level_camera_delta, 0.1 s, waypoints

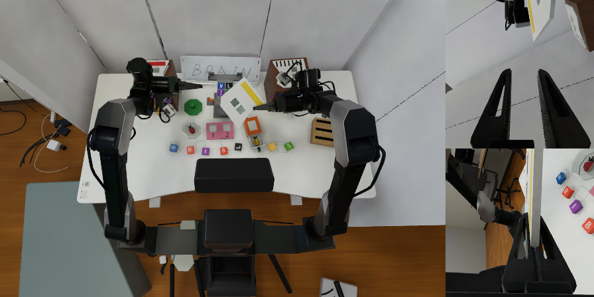R 114 732 386, -97 22 -3, 19 90 39, 5. L -85 695 447, 100 -2 -5, 4 87 50, 29. Camera 983, 0 95 32, 100 0 0

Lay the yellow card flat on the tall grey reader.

R494487498506494503495 L514498488500506499499
